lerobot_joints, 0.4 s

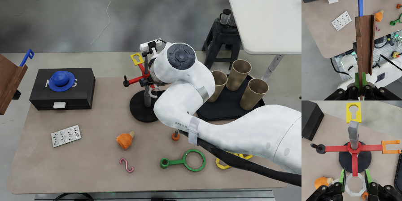R joints 14 -3 24 -114 -11 139 23, 529 -19 290, 46 19 -87, 39 -92 0, 42. L joints 30 13 -9 -55 -19 43 21, 435 503 470, -30 -39 -87, -9 -90 43, 6. Camera -1 -8 982, 54 0 -84, -2 -100 -1
{"right_j1.pos": 13.6, "right_j2.pos": -3.1, "right_j3.pos": 24.4, "right_j4.pos": -113.6, "right_j5.pos": -10.8, "right_j6.pos": 138.7, "right_j7.pos": 23.3, "right_grip.pos": 48, "left_j1.pos": 30.1, "left_j2.pos": 12.8, "left_j3.pos": -8.5, "left_j4.pos": -54.7, "left_j5.pos": -18.6, "left_j6.pos": 43.3, "left_j7.pos": 20.9, "left_grip.pos": 7}

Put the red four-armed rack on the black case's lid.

{"right_j1.pos": 13.7, "right_j2.pos": -0.1, "right_j3.pos": 24.4, "right_j4.pos": -113.2, "right_j5.pos": -12.6, "right_j6.pos": 140.4, "right_j7.pos": 24.5, "right_grip.pos": 48, "left_j1.pos": 30.0, "left_j2.pos": 12.8, "left_j3.pos": -8.5, "left_j4.pos": -54.5, "left_j5.pos": -18.7, "left_j6.pos": 43.1, "left_j7.pos": 20.9, "left_grip.pos": 0}
